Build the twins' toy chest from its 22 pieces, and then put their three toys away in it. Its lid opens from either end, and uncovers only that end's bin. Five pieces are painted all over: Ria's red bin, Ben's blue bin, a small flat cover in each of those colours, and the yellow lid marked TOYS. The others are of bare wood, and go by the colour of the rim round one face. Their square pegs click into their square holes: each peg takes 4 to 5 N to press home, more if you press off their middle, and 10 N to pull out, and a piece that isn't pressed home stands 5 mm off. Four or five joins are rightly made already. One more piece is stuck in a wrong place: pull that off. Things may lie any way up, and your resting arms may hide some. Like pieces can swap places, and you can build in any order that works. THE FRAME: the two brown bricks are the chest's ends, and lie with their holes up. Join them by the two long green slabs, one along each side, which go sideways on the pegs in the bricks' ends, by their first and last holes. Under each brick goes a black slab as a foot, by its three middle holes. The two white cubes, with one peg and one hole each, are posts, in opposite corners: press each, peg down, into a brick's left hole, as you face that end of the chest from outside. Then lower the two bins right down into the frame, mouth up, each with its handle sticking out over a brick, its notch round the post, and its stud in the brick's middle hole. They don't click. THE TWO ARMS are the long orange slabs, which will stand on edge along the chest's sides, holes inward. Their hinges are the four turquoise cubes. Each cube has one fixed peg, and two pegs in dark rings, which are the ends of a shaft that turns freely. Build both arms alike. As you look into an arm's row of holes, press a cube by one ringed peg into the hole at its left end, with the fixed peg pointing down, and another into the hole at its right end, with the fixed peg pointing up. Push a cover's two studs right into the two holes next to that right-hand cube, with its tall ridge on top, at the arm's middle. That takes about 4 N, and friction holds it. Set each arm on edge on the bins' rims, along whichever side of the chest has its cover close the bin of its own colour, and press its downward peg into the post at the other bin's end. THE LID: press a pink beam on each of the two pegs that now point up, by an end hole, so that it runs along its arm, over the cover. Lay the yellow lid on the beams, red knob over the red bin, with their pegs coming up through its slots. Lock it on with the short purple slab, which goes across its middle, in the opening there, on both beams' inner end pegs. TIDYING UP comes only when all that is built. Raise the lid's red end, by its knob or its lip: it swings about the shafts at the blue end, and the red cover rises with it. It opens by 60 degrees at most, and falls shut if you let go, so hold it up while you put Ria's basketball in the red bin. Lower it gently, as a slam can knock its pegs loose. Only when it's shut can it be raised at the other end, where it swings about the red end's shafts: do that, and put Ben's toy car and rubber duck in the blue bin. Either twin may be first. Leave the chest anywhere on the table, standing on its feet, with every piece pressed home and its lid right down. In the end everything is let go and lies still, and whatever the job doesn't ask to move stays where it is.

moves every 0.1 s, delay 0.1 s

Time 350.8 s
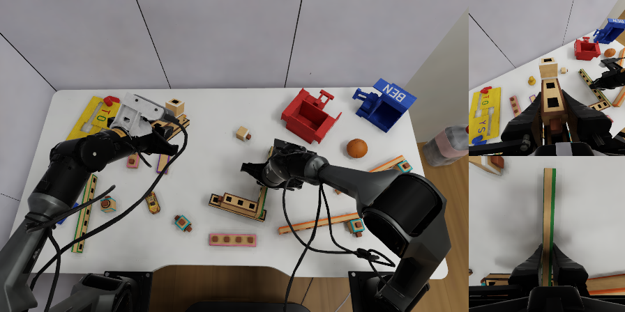C567 R514707317482597513594521472016 L456647335535571562588497453031

R510487495499516513490 L529470495509514503490
R509487495500515512490 L527472495508513502490
R512484495501515512490 L527471492508514502490
R515480494503515513490 L529470490509515503490
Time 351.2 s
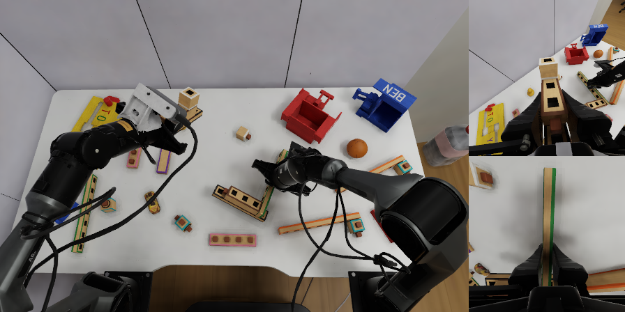C567 R518705315474595515585530457016 L464638335542566563580506441031

R514479495504514512490 L527474490508513503490
R518468489509511514490 L529473485509515503490
R523457483514508515490 L532471481510517504490
R517452478517498513490 L534474474510520505490
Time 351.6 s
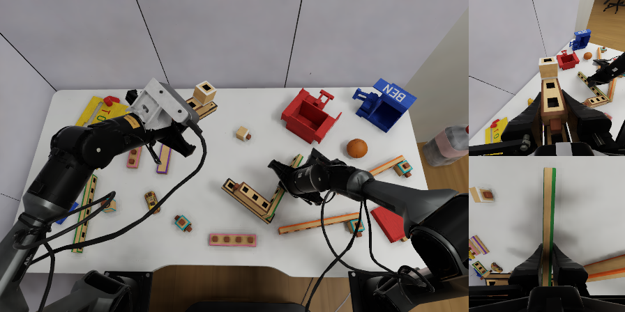C567 R525700311466591522575540447016 L473628332549561562570515430031

R508454478518491510490 L534478471510520505490
R500466486513490506490 L524487478506514504490
R494470487512487504490 L522494475505515505490
R490470486512484503490 L523498469504517506490
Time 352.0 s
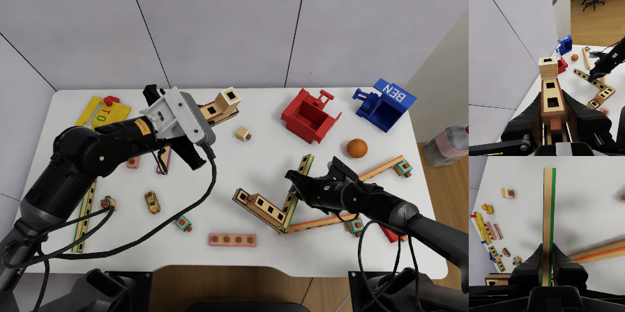C567 R530690305457584533574554460016 L483622325558558557554526420031

R490476487508487502490 L518500475503514505490
R488476485508485502490 L515508473502513506490
R486474483509482501490 L513516471500513508490
R484469481511478500490 L513522473499513508490
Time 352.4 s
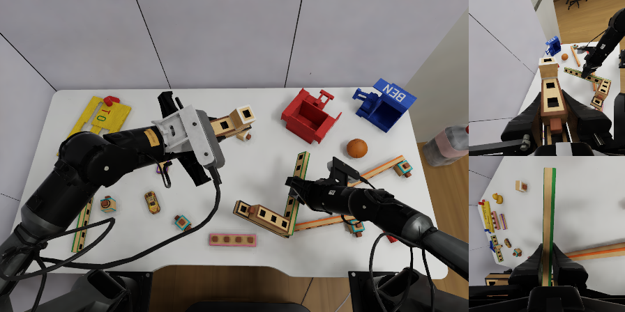C567 R529684302451580534578558476016 L489622317562560550538532413031

R483468479512477500490 L513528477498511508490
R483465481513476499490 L509521486498506505490
R482462484514476500490 L506513492498503503490
R483458486514477499490 L503507497
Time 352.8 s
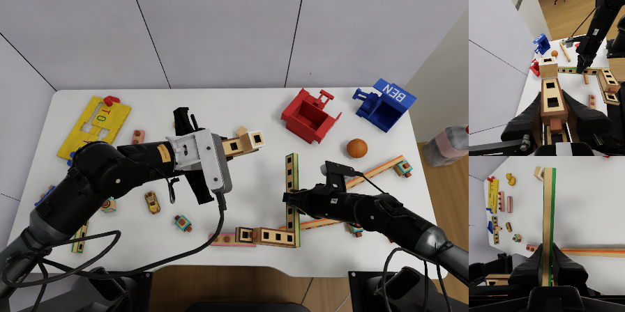C567 R526678295446578530583556502016 L492627310563565543526534410031

R484457486515478499490 L502506498
R485456490514482500490 L503506498
R487458494513486500490 L503506498
R488462497511490501490 L503506498
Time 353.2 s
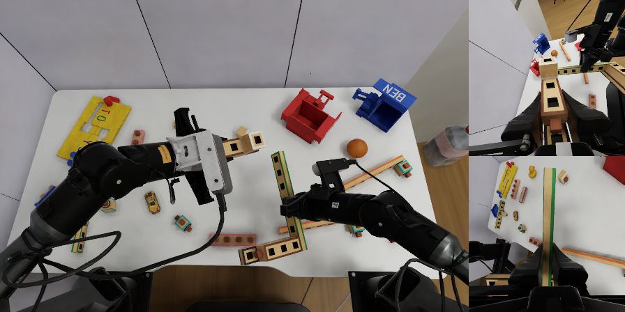C567 R523668293442576528581551529016 L493628310563565543526534410031

R490467498508493502490 L503506498
R492471500506497503490 L503506498
R492474501504500505490 L502506499
R492476502503501505490 L501505500
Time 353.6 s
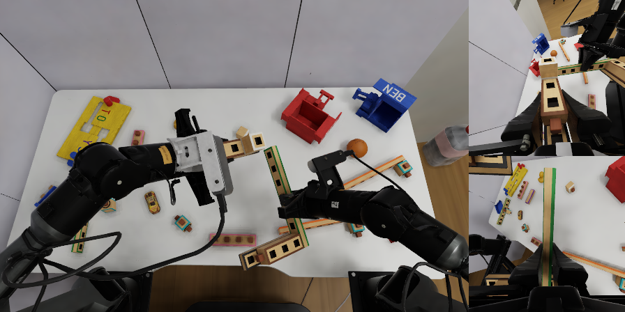C567 R521662293441575530580547538016 L493628309563566542526533409031

R493477502503501505490 L501503500
R493477502503501505490 L501502501
R493478501503501505490 L501502501
R493478501503501505490 L501502501
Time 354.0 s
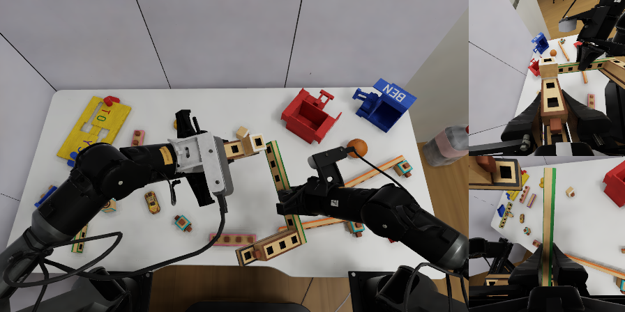C567 R520659295441574532580548538016 L493629309563566542525533409031

R494481500503500505490 L501502501
R495483500502500504490 L501502501
R495484499502500504490
R495484499502500504490
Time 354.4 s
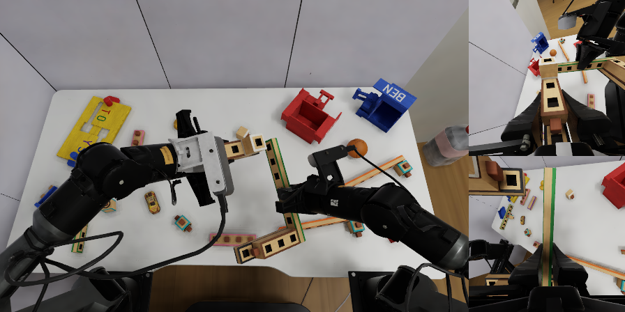C567 R520658295441573534580548537016 L493629309562566541525533409031

R495486498502499504490
R495486498501499504490
R495486498501499504490
R495486498501499504490
R495486497501499504490
R495486497501499504490
R495487497501499504490
R495486498501499504490
R495486498501499504490
R495486497501499504490
R495487497501499504490
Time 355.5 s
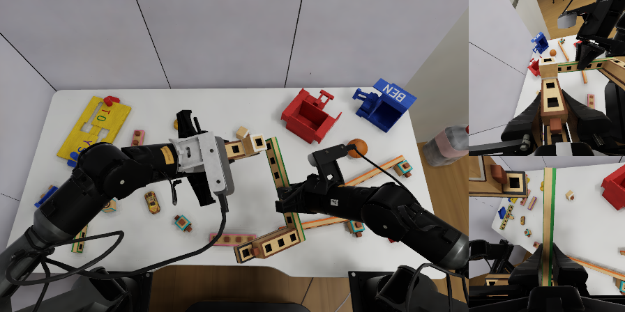C567 R519657296441573534580547538016 L493629309563566541526533409031

R495487497501500504490
R495487498501500504490
R495487498501500504490
R495487498501499504490
R495487498501499504490
R495487498501499504490
R495487498501499504490
R495487498501499504490
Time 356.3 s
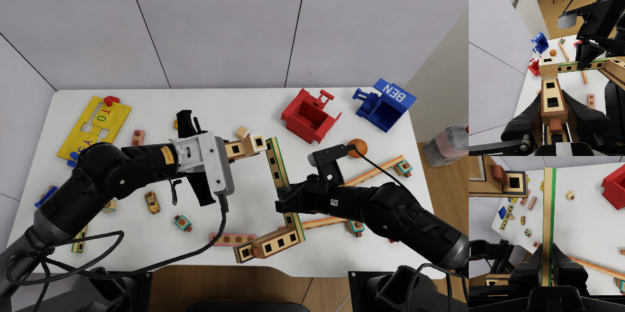C567 R519657296441573534580547538016 L493629309563566541526533409031

R495487498501500504490
R495487498501500504490
R495487498501500504490
R495487498501500504490 L498505500
R495487498501499504490 L495511501500501499490
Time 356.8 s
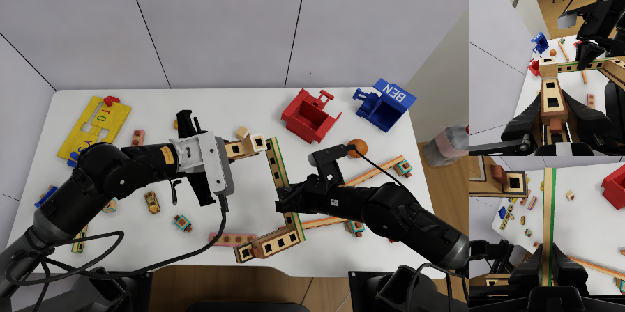C567 R519657296441573534580547537016 L493629309563566541526532409031

R495487498501499504490 L493515501500502498490
R495487498501499504490 L492513502501502497490
R495487498501499504490 L494505500501501497490
R495487498501499504490 L497498500
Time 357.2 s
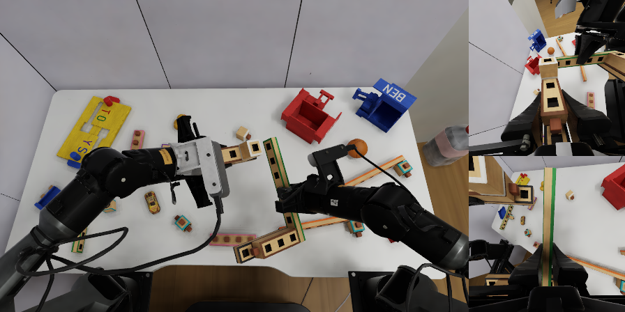C567 R519657296441573534580547538016 L491636310564566539524531408031

R495487498501500504490 L503497501
R495487498501500504490 L507499502
R495487498501500504490 L511501503
R495487498501500504490 L514505504
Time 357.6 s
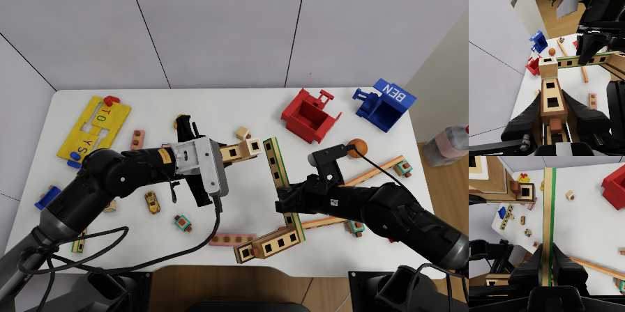C567 R519657296441573534580547538016 L492636311565565540525531408031

R495487498501499504490 L510504503
R495487498501499504490 L508502503
R495486498501499504490 L508501502
R495487498501499504490 L509500502
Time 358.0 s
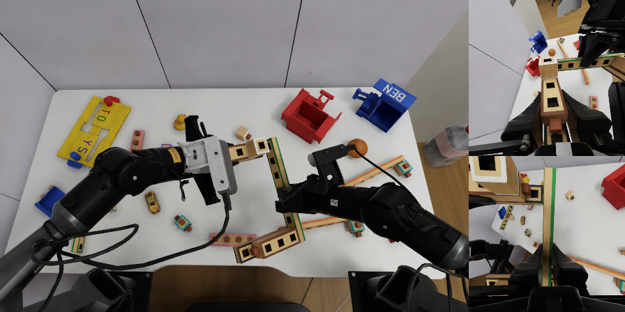C567 R519657296441573534580547537016 L495638312565565540525531408031

R495487498501499504490 L509499502
R495487498501499504490 L508497503
R495487498501500504490 L509496503
R495487497501500504490 L508495503
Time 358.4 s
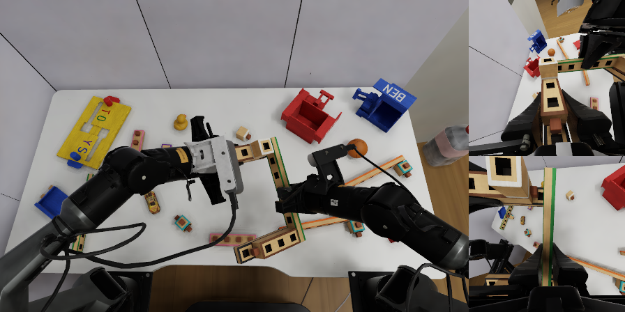C567 R519657296441573534580547538016 L498640312565566539525530408031

R495487498501500505490 L508496503
R495487498501500505490 L505496502
R496487498501499504490 L504495501
R495487498501499504490 L502494501
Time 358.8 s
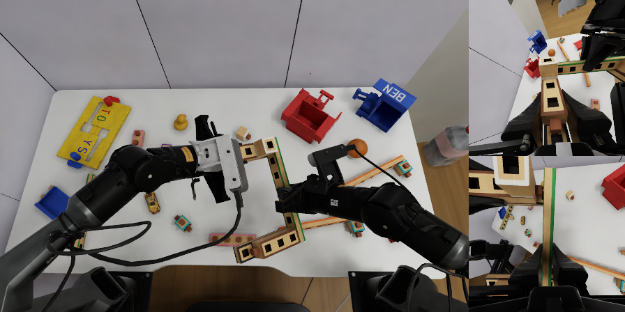C567 R519657296441573534580547537016 L499640313564566539525530408031

R495487498501499504490 L502494501
R495487498501500504490 L502494501
R495487498501500504490 L502494500
R495487498501500504490 L502494500
R496487498501500504490 L502494500
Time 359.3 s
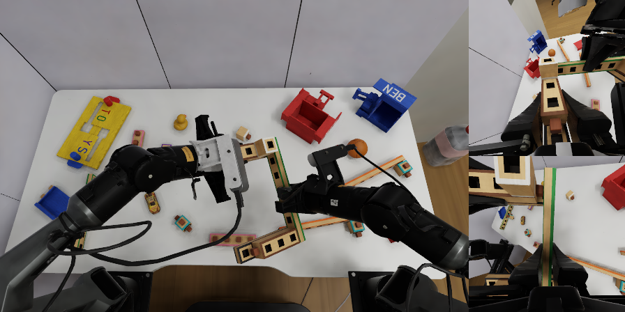C567 R519657296441573534580547538016 L499640313564566539525530408031

R495487498501500504490 L501494500
R495487498501499504490 L502494501
R495487498501499504490 L501495501
R495487498501499504490 L501496500
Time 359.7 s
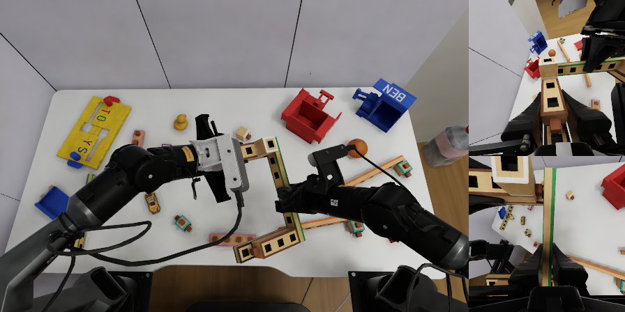C567 R519657296441573534580547537016 L500639313565565540525531408031

R495487498501499504490 L501497500
R495487498501499504490 L501497500
R495487497501499504490 L501497500
R495487497501500504490 L501497500
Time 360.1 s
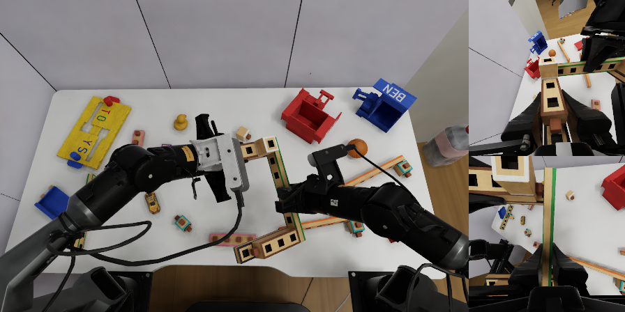C567 R519657296441573534580547538016 L500639313565565540525531408031

R495487498501500504490 L501497500
R496487498501500504490 L501497500
R496487498501500504490
R495487498501499504490
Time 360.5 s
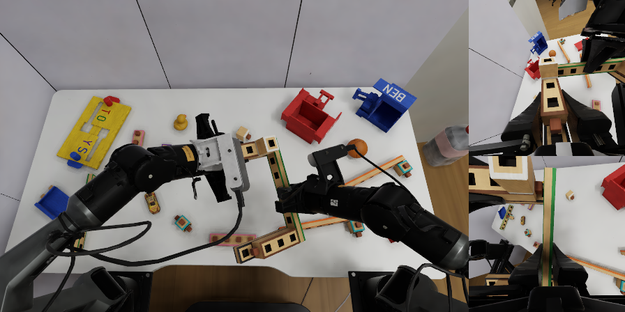C567 R519657296441573534580547537016 L500639313565565540525531408031

R495487498501499504490
R496487498501499504490
R496487498501500504490
R495487498501500504490
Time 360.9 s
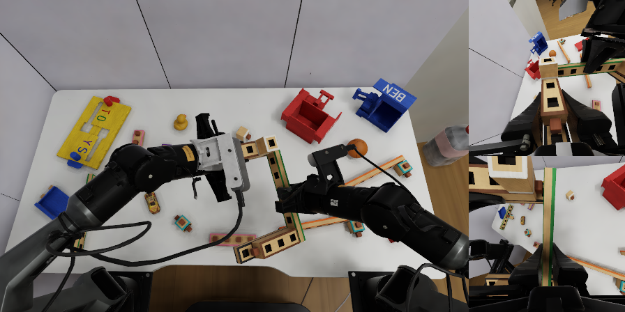C567 R519657296441573534580547538016 L500638313565565540525531408031

R495487498501500504490
R496487498501500504490 L499501501
R495487498501499504490 L498500502
R495487498501499504490 L499501501
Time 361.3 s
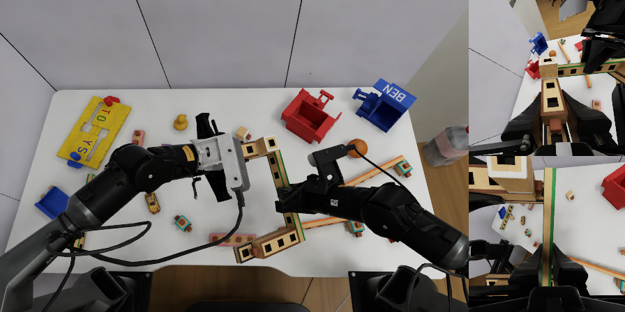C567 R519657296441573534580547537016 L500638314565565540525531408031

R495487498501499504490 L501501501500501500490
R495487498501499504490
R495487498501499504490 L501501501
R495487498501500504490 L501501501
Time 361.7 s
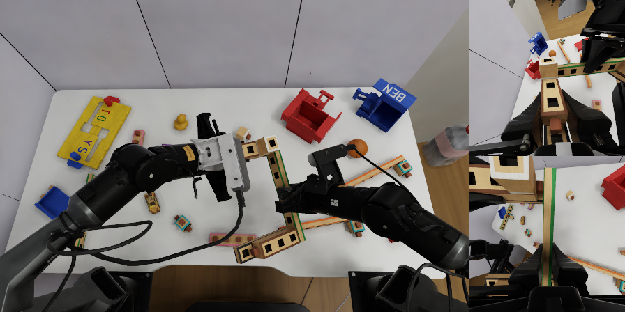C567 R519657296441573534580547538016 L500639314565565540524532408031

R495487498501500504490 L502501502
R495487498501500504490 L502501502
R496487498501499504490 L503502502
R495487498502499504490 L502501501
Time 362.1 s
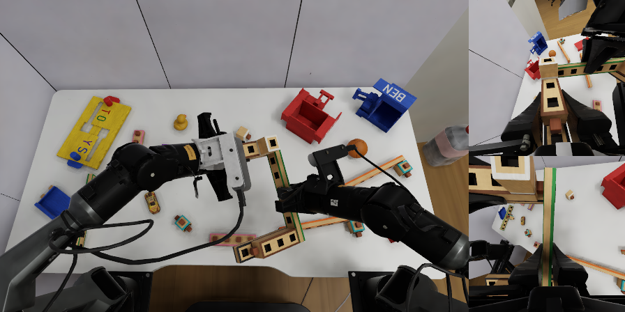C567 R519657296441573534580548537016 L501639314565565540524532408031

R495487498502499504490 L502501501
R495487498502499504490
R496487498501499504490
R496487498502499504490
R495487498502499504490
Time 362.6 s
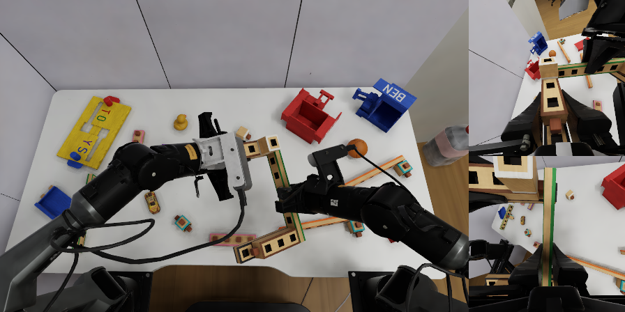C567 R519657295441573534580547537016 L501639314565565540524532408031

R495487498501500504490
R495487498501500505490
R496487498501500504490
R496487499502500504490
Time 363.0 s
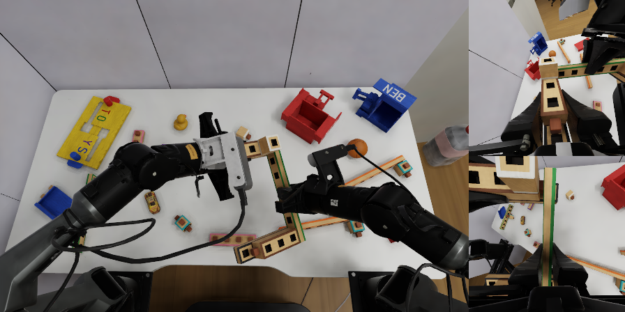C567 R519657295441573534580547538016 L501639314565565539524531408031

R495487498501500504490
R495487498501500504490
R495486498501500505490
R495486498501499505490
R495487498502499504490
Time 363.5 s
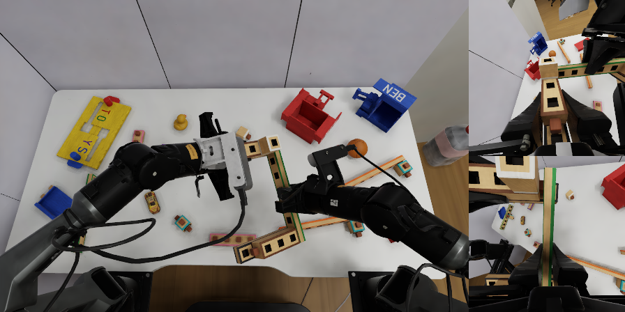C567 R519657295441573534580547537016 L501639314565565539524532408031

R495487498502499504490
R495487498501500504490
R496487499501500504490
R496487499501500504490
R495487498501500504490
R495487498501500504490
R496487499501500504490
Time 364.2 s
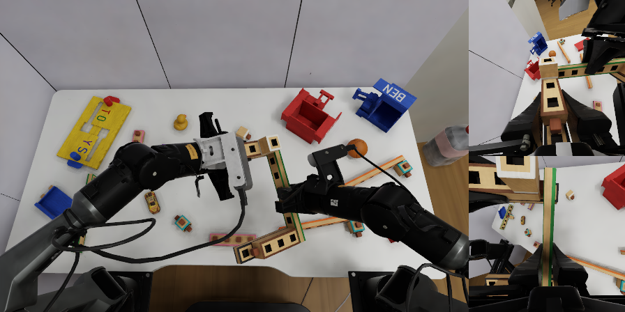C567 R519657295441573534580547537016 L501639314565565539524532408031

R496487498502499504490
R495487498502499504490
R495487498502500504490
R494488500503498503490 L502504501
R492489501505496503490 L504507502499500499490
R489483501507495504490 L506509503498501500490
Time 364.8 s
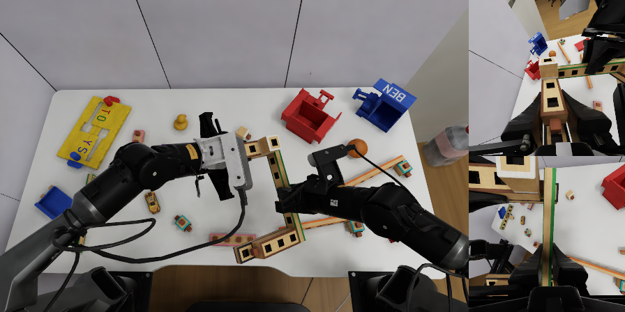C567 R519657296441573534580547538016 L501639314565565540525531408031

R486477502510494506490 L507511503
R483472501512492507490 L509512502
R479466502514491508490 L509512502498500501490
R479465501514491508490 L508513500497500501490
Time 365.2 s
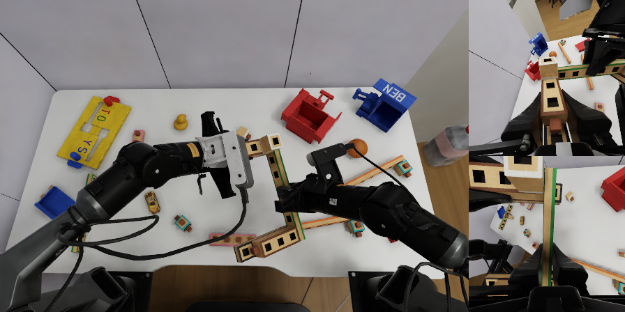C567 R519658296441573535580546539016 L502640316566564540525532408031

R479465500514490508490 L508514499496500502490
R479465500514490508490 L508513499496501502490
R480465500514490508490 L508513499496501501490
R483469499512492507490 L507511498497501501490
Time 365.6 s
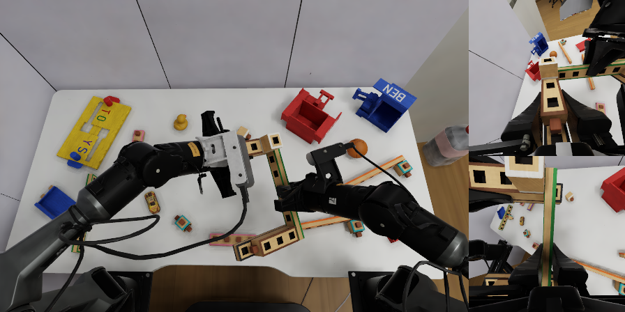C567 R519658297441573535580546539016 L502640316566564540525532409031

R485473498510493506490 L505509497497501501490
R488478497507494505490 L504507497
R491482497505496504490 L503505497
R492485496504497504490 L503504496498500501490
R494487496503497503490 L502503496
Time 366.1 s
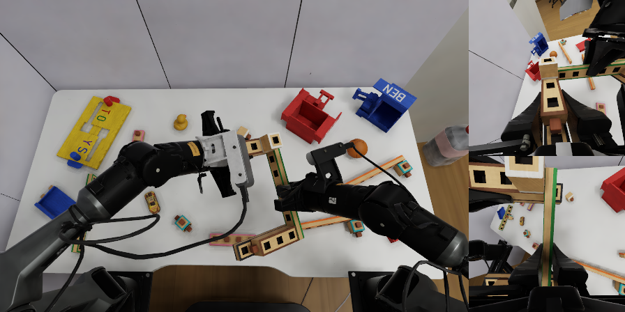C567 R519658297441573535580546539016 L502640316566564540525532408031

R495489496502498503490 L501501496
R497491496501499503490 L500500496
R498493495500500502490 L499499496
R499496495498500502490 L499498496499500500490
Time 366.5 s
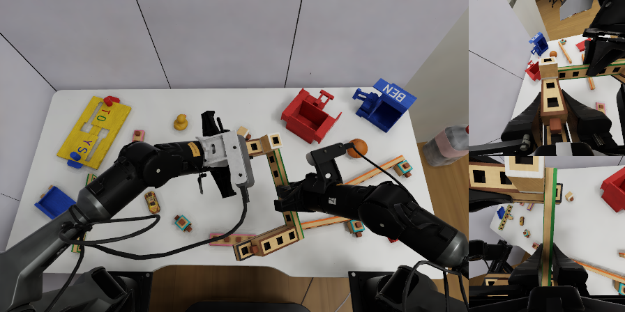C567 R519658297441573535580546539016 L502641316566564540525532408031

R500496495498501502490 L498498496
R500496495 L499497496
R500496495 L499497496
R499496495 L499498496
R499496495 L499498496
R499496495 L499497496
R499496495 L499498496
R499496495 L499497496
R500496495 L499497496
R500496496 L498498497
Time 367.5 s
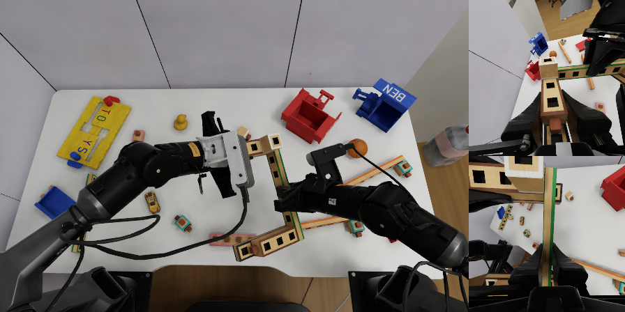C567 R519658296441573534580546538016 L502641316566564540525531408031

R500497497 L498498497
R499497498 L498498497
R499497498 L498498497
R499497498 L498498498
R499498498 L498498498
R499497498 L498498498
R499497498 L498498498
R499498498 L498498498
R499497498 L498498498
R499497498 L498498498
R500497499 L498498498
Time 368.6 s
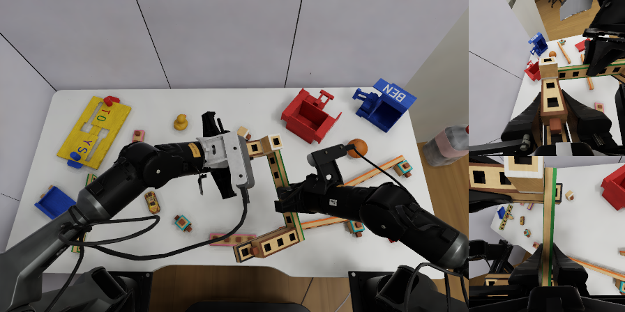C567 R519658296441573534580547538016 L502641315566564539524531408031

R500497499 L498498499
R500497499 L499498499
R500498499
R500498499
